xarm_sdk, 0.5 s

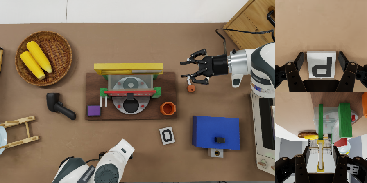R 662 -168 173, 0 89 -45, -100 0 0, 50. L 310 116 2, 0 2 -100, 3 -100 -2, 77. Camera 484 11 870, 13 1 -99, -1 -100 -1
right.set_servo_cartesian([661.8, -168.4, 172.5, -179.8, 63.1, -90.0])
right.set_gripper_position(484)
left.set_servo_cartesian([310.0, 116.3, 1.7, -178.6, -0.1, 1.9])
left.set_gripper_position(744)

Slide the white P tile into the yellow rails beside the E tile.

right.set_servo_cartesian([644.6, -160.9, 183.2, -169.3, 62.8, -77.7])
right.set_gripper_position(483)
left.set_servo_cartesian([309.6, 116.9, 1.8, -178.6, -0.2, 1.9])
left.set_gripper_position(361)
